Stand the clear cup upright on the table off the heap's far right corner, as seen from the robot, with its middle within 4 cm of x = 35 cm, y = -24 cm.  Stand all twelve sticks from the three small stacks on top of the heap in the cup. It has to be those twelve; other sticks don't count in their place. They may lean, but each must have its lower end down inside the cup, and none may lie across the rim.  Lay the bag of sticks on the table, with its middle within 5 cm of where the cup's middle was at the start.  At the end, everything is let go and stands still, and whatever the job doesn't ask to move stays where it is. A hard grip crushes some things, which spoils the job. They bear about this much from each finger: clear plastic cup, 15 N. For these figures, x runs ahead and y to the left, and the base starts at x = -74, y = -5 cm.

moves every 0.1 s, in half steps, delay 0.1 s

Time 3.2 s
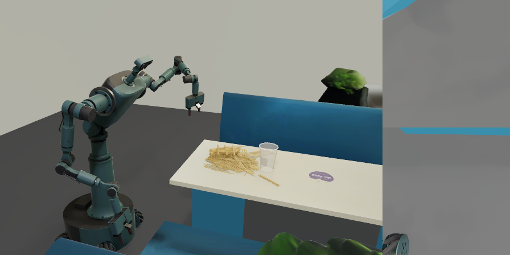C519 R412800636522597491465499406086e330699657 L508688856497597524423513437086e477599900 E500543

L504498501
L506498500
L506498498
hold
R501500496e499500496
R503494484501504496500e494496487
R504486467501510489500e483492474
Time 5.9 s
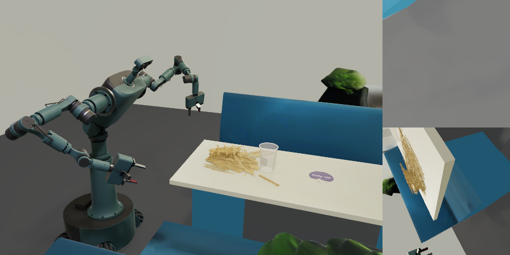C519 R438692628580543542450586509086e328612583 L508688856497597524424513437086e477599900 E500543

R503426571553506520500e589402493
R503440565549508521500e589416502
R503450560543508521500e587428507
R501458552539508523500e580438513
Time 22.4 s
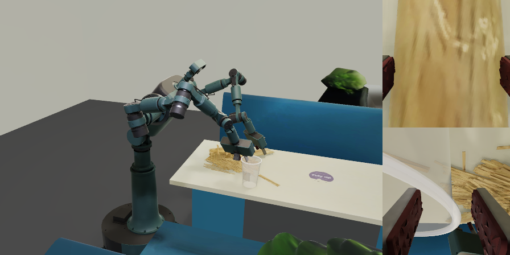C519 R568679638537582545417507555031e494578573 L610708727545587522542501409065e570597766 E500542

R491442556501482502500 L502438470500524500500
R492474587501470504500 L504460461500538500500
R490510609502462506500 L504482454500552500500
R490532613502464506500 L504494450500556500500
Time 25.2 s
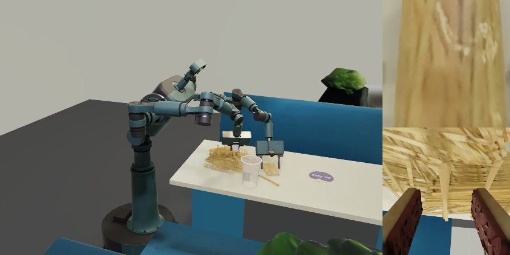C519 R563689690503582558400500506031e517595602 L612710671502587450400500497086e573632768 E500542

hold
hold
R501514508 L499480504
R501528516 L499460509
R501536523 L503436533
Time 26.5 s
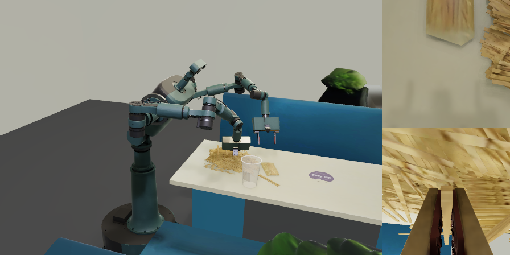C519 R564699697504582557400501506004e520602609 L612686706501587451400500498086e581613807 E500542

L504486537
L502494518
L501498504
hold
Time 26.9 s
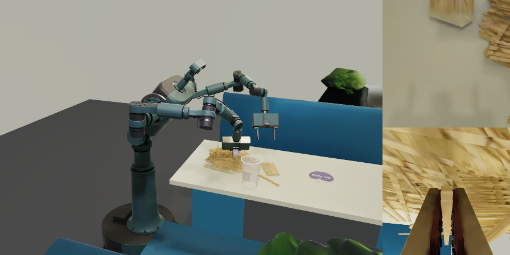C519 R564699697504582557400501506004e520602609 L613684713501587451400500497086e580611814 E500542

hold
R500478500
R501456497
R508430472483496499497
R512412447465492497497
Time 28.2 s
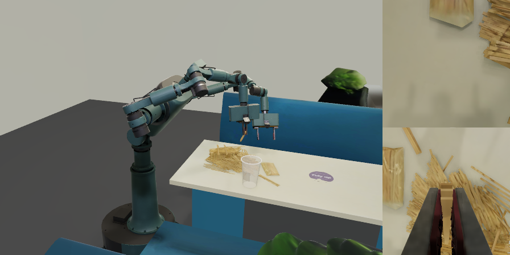C519 R572653660508598482401506486004e505572634 L613684713501587451400500497086e580611814 E500542

R523440406445490493497
R526462401445488493497
R522484410454490494497
R519498420463492496497
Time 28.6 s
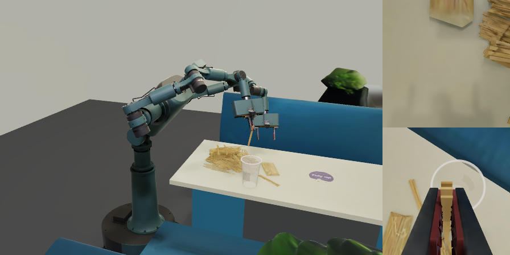C519 R578642639516582445403503476004e503573642 L613684713501587451400500497086e580611814 E500542

R514500441472494499497
R510502461480498498497
R504502482491498499497
hold
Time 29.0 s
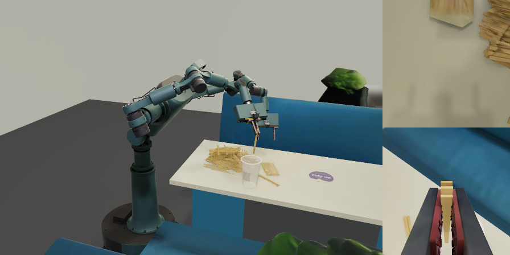C519 R580642628520570431404500472004e504574643 L613684713501587451400500497086e580611814 E500542

hold
hold
hold
R501524502
R500550500
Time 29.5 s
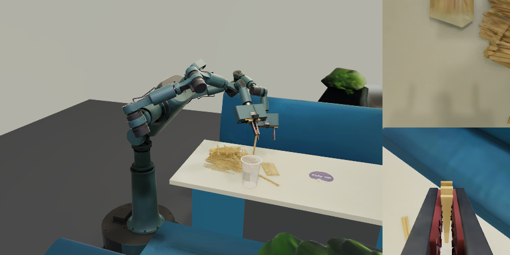C519 R580643627520570431404500472004e504575643 L613684713501587451400500497086e580611814 E500542

R499582498
R498604501
R499594503
R499576503
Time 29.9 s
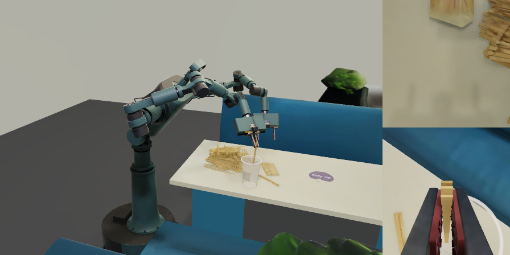C519 R580660628520570431404500472005e508581643 L613684713501587451400500497086e580611814 E500542

R498564501
R500558500
R500550500
R498542501
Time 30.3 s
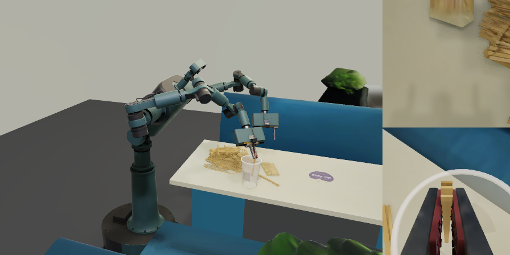C519 R580674628520570431404500472005e511588644 L613684713501587451400500497086e580611814 E500542

R500524500500500500515
R500508500500500500515
R500502500500500500506
hold
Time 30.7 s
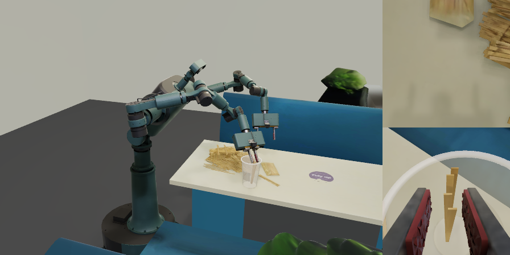C519 R580679628520570431404500472019e512591644 L613684713501587451400500497086e580611814 E500542

hold
hold
hold
R496478508
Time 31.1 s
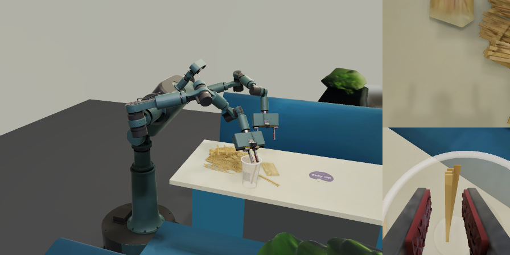C519 R580679628520570431404500472019e512590644 L613684713501587451400500497086e580611814 E500542

R494456515
R488452534513502502512
R479458551527504504512
R476480559542508505500
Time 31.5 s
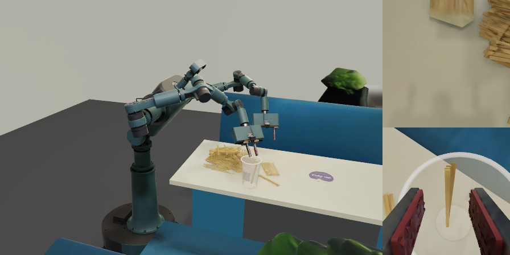C519 R578671633519575436404501473029e510585643 L613684713501587451400500497086e580611814 E500542

R471502565553510507500
R471508565556510509500
R471510565556510509500
R471512565555510507500
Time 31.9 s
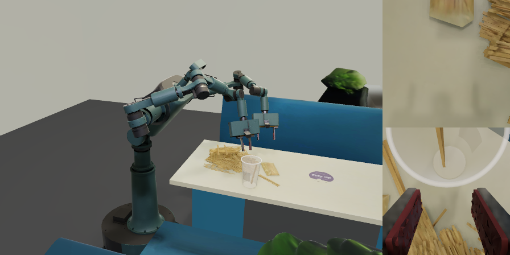C519 R572671647510594469402504481031e508576631 L613684713501587451400500497086e580611814 E500542

R471514565557510506500
R464524575556510509500
R460532583556510509500
R457542592556508509500
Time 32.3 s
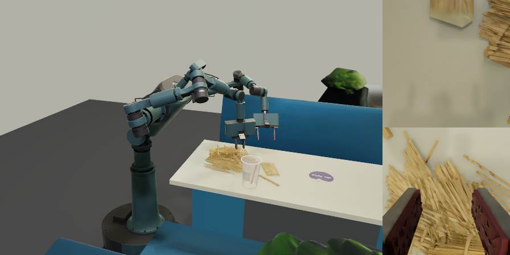C519 R565675664504599511401505490031e509576615 L613684713501587451400500497086e580611814 E500542

R456550595556510509500
R460546583547508507500
R466540568538506506500
R478528547528506503500
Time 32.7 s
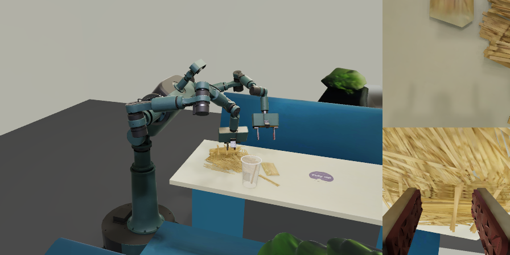C519 R556685683501588547400502498031e513585602 L613684713501587451400500497086e580611814 E500542

R483520531518504504500
R492510515509500503500
R499502503
Re498492507
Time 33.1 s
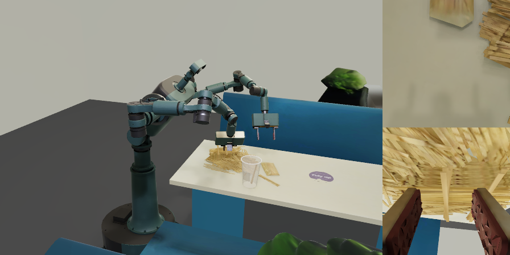C519 R553689689500582557400500500031e515592598 L613684713501587451400500497086e580611814 E500542

Re499490509
hold
hold
hold
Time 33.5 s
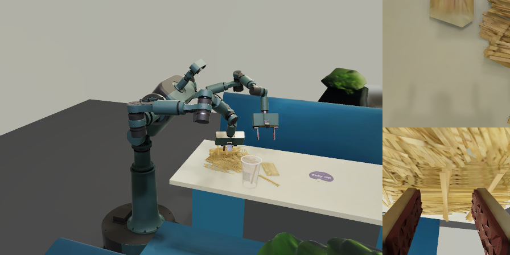C519 R553689689499582558400500499031e515591599 L613684713501587451400500497086e580611814 E500542

hold
R501514508
R501528516
R500538519
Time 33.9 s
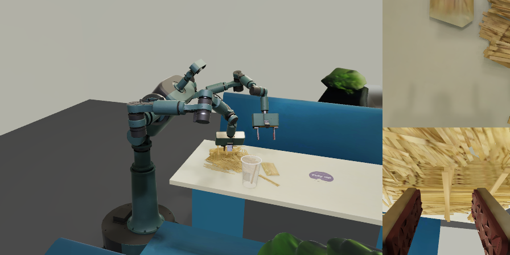C519 R553690690500582558400500500031e516592600 L613684713501587451400500497086e580611814 E500542

R501542521497500499500
R500534519
R499526515
R501516508500500500469
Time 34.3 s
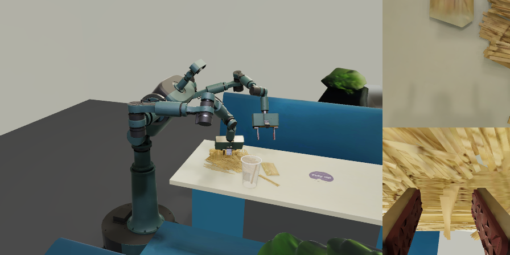C519 R553698694500582557400500499031e518596605 L613684713501587451400500497086e580611814 E500542

R499508504500500500469
R501502502500500500485
hold
hold
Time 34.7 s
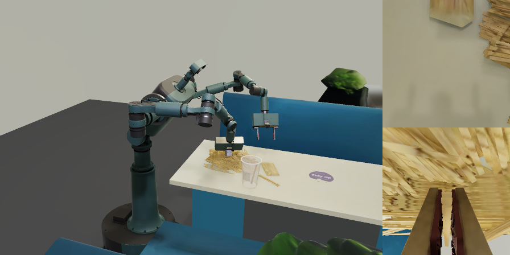C519 R553699695500582557400501499004e519597606 L613684713501587451400500497086e580611814 E500542

hold
R501478497
R501454496
R509428472482498498497
R516412448466494494497
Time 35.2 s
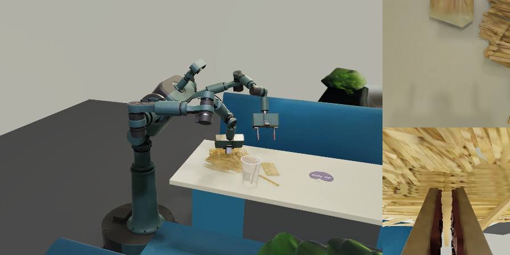C519 R553694693499584554400500499004e517592606 L613684713501587451400500497086e580611814 E500542

R524406433455490492497
R526408420448490490497
R528408419446492491497
R525408418447492493497
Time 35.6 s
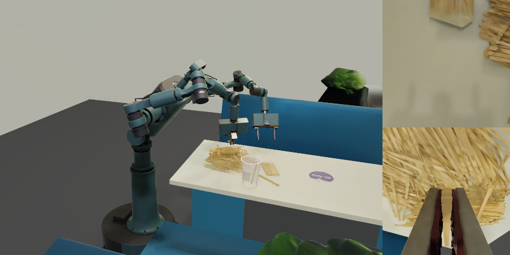C519 R558674677502597522400504492004e508574617 L613684713501587451400500497086e580611814 E500542

R525408418447490493497
R528408419446490491497
R527414417446490491497
R528418413446492491497
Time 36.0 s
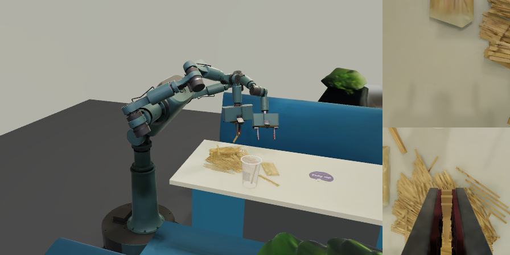C519 R564654659508598482402505483004e501566630 L613684713501587451400500497086e580611814 E500542

R529440404446492491497
R531460399447490493497
R528480408454492494497
R525496418460494494497
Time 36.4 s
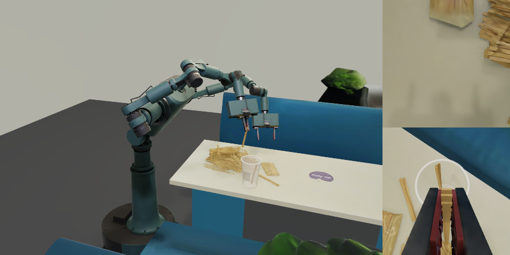C519 R571641637517582445403503475004e499566639 L613684713501587451400500497086e580611814 E500542

R518502441472496497497
R513504462482498498497
R506502481491498499497
hold
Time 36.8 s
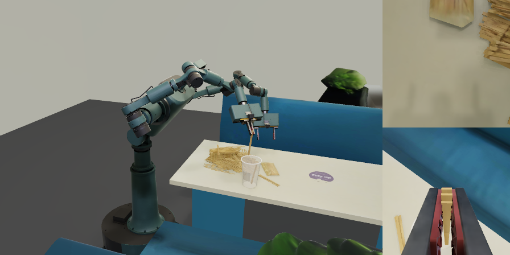C519 R574642626520570431404500472004e500568641 L613684713501587451400500497086e580611814 E500542

hold
hold
R501524502
R501550502
R498582501
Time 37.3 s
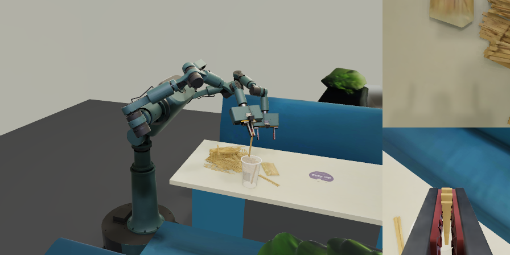C519 R575645626520569431404500472004e501570641 L613684713501587451400500497086e580611814 E500542

R498604501
R498592501
R498576501
R500564500
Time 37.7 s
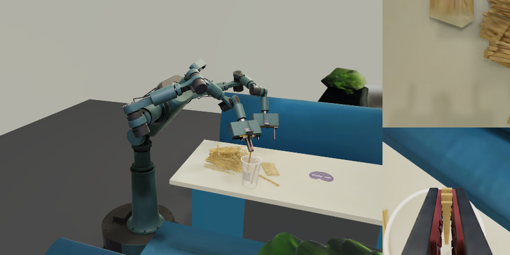C519 R574665626520569431404500472004e506578643 L613684713501587451400500497086e580611814 E500542

R500558500
R500548500
R498542501
R500524500502500499515
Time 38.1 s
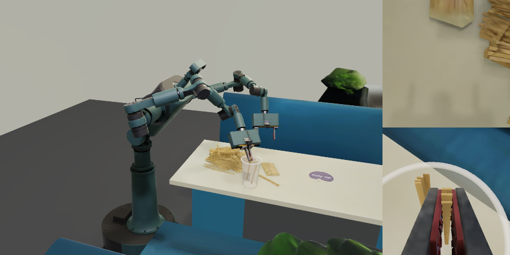C519 R574676626520569431404500472004e509584644 L613684713501587451400500497086e580611814 E500542

R501508502502500499515
R500502500500500500506
hold
hold
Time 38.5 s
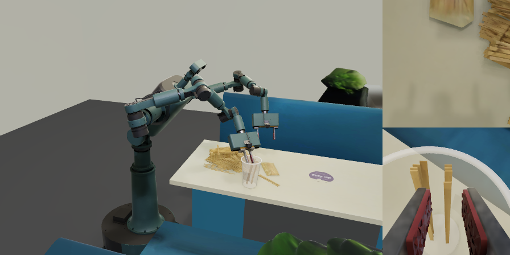C519 R574679626520570432404500472019e510585644 L613684713501587451400500497086e580611814 E500542

hold
hold
R498478507
R494456515
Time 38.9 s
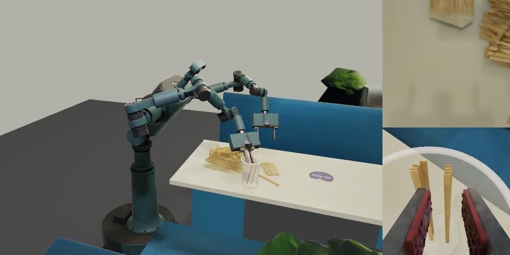C519 R574678626520570431404500472019e509584644 L613684713501587451400500497086e580611814 E500542

R484452535513502502512
R477456552528506503512
R470480561544510504500
R464502567553512506500
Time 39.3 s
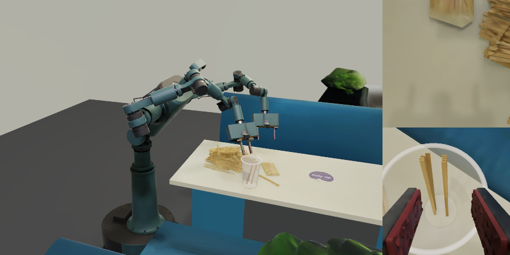C519 R570670635517580442403502475031e506576640 L613684713501587451400500497086e580611814 E500542

R464508567555512507500
R462510568557510506500
R462512568557512506500
R464514567555512507500
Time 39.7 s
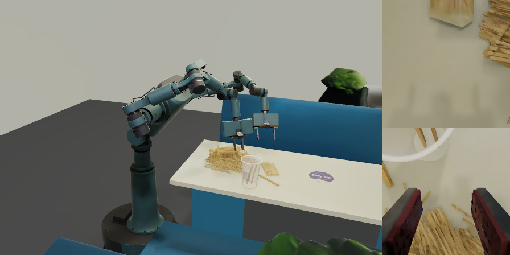C519 R562672650509597480401506485031e504569625 L613684713501587451400500497086e580611814 E500542

R457524578555512507500
R452534588557512506500
R448544596555510507500
R446550596553510507500
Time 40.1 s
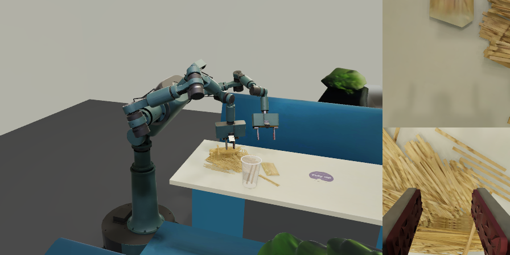C519 R552678668505598522400506496031e505570609 L613684713501587451400500497086e580611814 E500542

R452544584546510506500
R458538571540508506500
R470528550529506505500
R481520532518504502500
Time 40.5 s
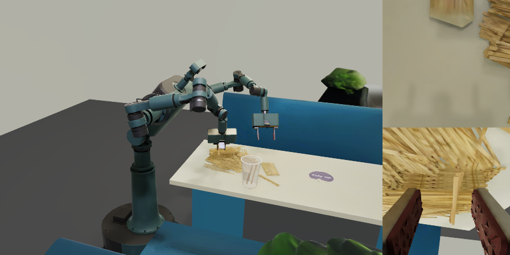C519 R542687686503585553400501504031e510580600 L613684713501587451400500497086e580611814 E500542

R491508516509502501500
R497502503
hold
hold
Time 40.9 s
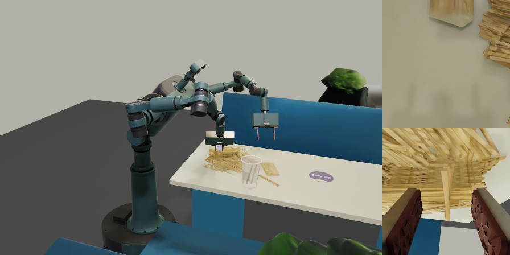C519 R541689689503582558400500505031e511584599 L613684713501587451400500497086e580611814 E500542

hold
R499514511
R500528519500498500500
R502536525
R501540527498498501500
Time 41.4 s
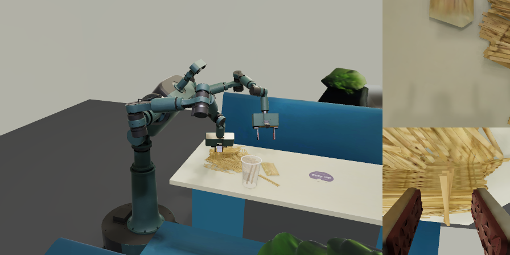C519 R541692692503582558400500505031e513586601 L613684713501587451400500497086e581611814 E500542

R499534523498496501500
R500526519
R501514510500500500470
R497506505500500500470
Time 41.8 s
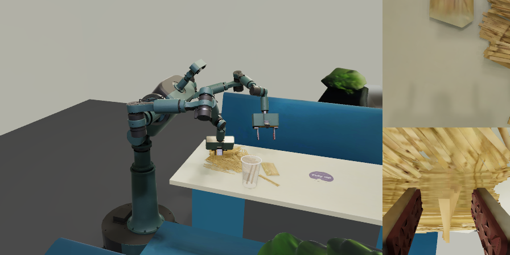C519 R541699696501582557400500503023e516591606 L613684713501587451400500497086e581611814 E500542

R499502503500500500485
hold
hold
hold
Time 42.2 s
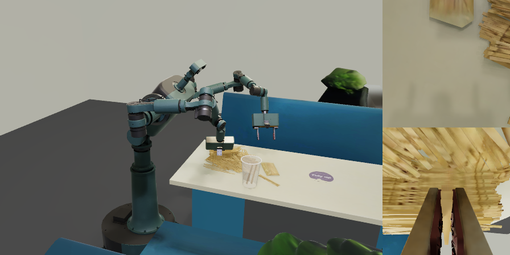C519 R541699697502582557400500503004e516590607 L613684713501587451400500497086e581611814 E500542

R501476497
R503452497
R518428471482496496497
R528410444464494493497
R540406430455492492497
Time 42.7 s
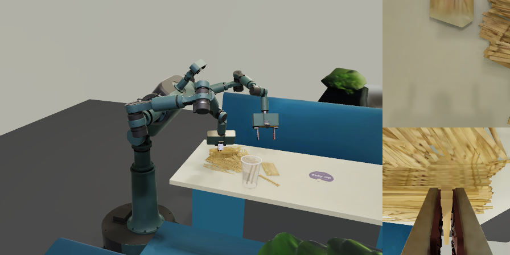C519 R543688692501587548400501501004e512582608 L613684713501587451400500497086e581611814 E500542

R544410418449490492497
R544408418447490493497
R544408418447490493497
R544410418447490493497
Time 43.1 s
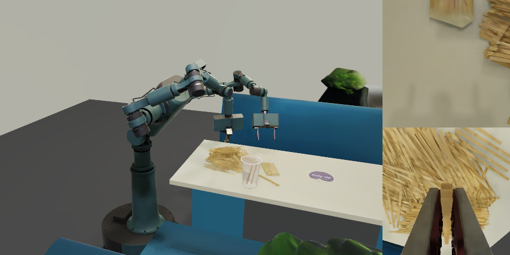C519 R552668674504599512400505493004e503567618 L613684713501587451400500497086e581611814 E500542

R542410418447490493497
R544414418447490493497
R546418413447490493497
R551440402447490493497
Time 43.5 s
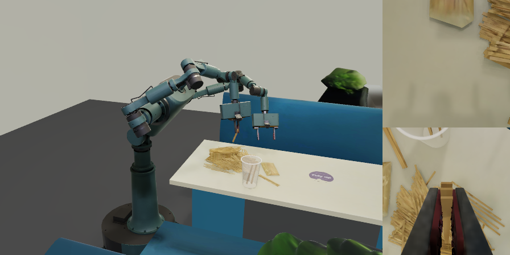C519 R562649655510595472402505482004e499564631 L613684713501587451400500497086e581611814 E500542

R555460395445490493497
R550482405451492493497
R545500420462494494497
R530504444473494496497
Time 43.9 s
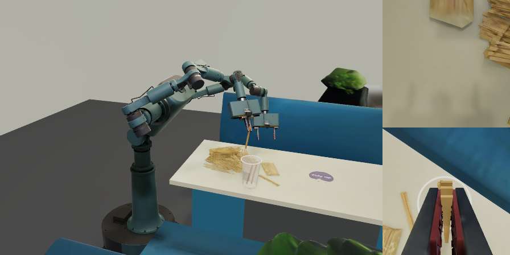C519 R574641633518577439403502474004e500568639 L613684713501587451400500497086e581611814 E500542

R519502462482496498497
R509500482492498501497
R503500495
R500500500
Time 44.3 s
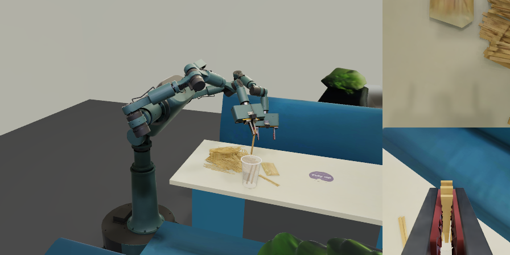C519 R577642626521570431404500471004e502571640 L613684713501587451400500497086e581611814 E500542

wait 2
R500524500
R500550500499502498497
R500582500
R500604500
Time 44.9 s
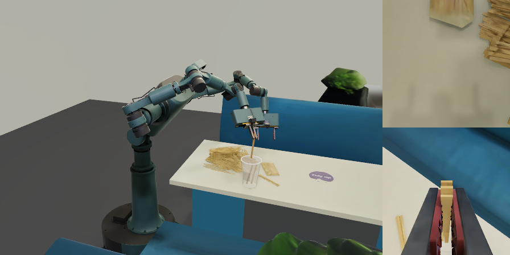C519 R577650627521569431404501472004e504574640 L613684713501587451400500497086e581611814 E500542

R498592501
R498574501
R500564500
R498558501
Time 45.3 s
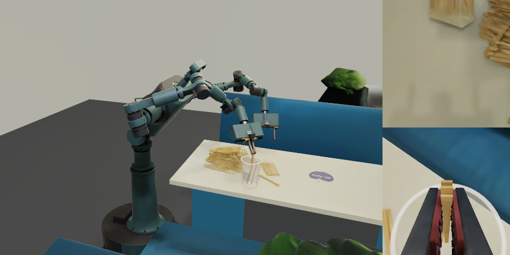C519 R577668627520569431404500472004e509582641 L613684713501587451400500497086e581611814 E500542

R498548501
R500540500
R500522500500500500515
R500508500500500500515
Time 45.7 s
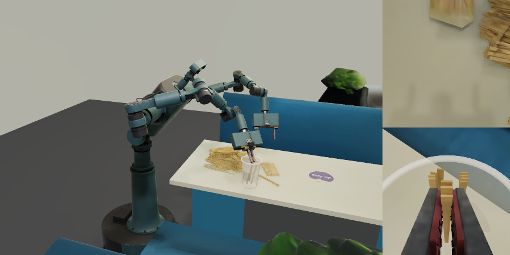C519 R577678627520570431404500472008e512588642 L613684713501587451400500497086e581611814 E500542

R500504500500502500506
hold
hold
hold
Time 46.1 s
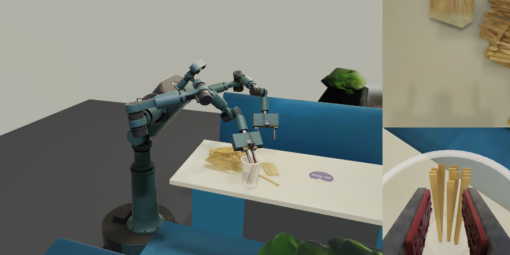C519 R577679627520570431404500472019e512589642 L613684713501587451400500497086e581611814 E500542

hold
hold
R498474507
R494452515
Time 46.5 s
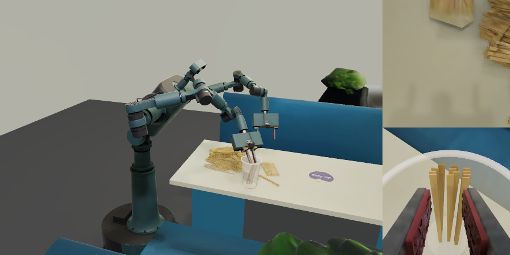C519 R577678627520570431404500473019e511588643 L613684713501587451400500497086e581611814 E500542

R495418523501500497540
R494390527499500498540
R495392523500500500540
R495404516502500499533
